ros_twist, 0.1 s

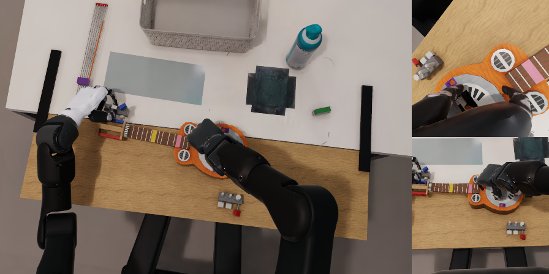R 450 -5 71, -30 -7 -95, 64 73 -25, 56, tips -17 85 170, -16 160 178, -33 104 137, -39 104 115, -53 104 115. L 543 253 68, -3 -72 -69, 100 -4 0, 9, tips 41 113 145, 40 154 144, 50 116 106, 63 116 91, 86 113 82. Camera 297 -33 1038, 20 3 -98, 14 -99 0

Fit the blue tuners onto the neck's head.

right_twist: {linear: {x: 0.000, y: 0.000, z: 0.000}, angular: {x: 0.00, y: 0.00, z: 0.00}}
right_gripper: {position: 0.060}
right_thumb: {thumb_x: 0.000, thumb_y: 0.000, thumb_z: 0.000}
right_index: {index_x: 0.000, index_y: 0.000, index_z: 0.000}
right_middle: {middle_x: 0.000, middle_y: 0.000, middle_z: 0.000}
right_ring: {ring_x: 0.000, ring_y: 0.000, ring_z: 0.000}
right_little: {little_x: 0.000, little_y: 0.000, little_z: 0.000}
left_twist: {linear: {x: -0.013, y: 0.000, z: -0.001}, angular: {x: 0.06, y: 0.00, z: -0.01}}
left_gripper: {position: 0.000}
left_thumb: {thumb_x: 0.000, thumb_y: 0.000, thumb_z: 0.000}
left_index: {index_x: 0.000, index_y: 0.000, index_z: 0.000}
left_middle: {middle_x: 0.000, middle_y: 0.000, middle_z: 0.000}
left_ring: {ring_x: 0.000, ring_y: 0.000, ring_z: 0.000}
left_little: {little_x: 0.000, little_y: 0.000, little_z: 0.000}
